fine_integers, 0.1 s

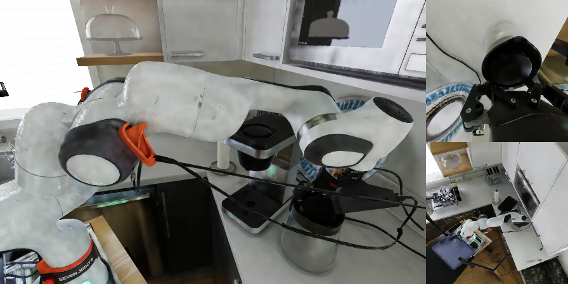R 557 -426 171, 20 31 -93, -82 57 2, 86. Camera 26 -571 601, 61 66 -44, 72 -69 -2
55709,-42600,17119,-12927,24923,2630,8567

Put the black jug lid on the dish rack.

51084,-42246,20106,-13183,24659,2572,4657
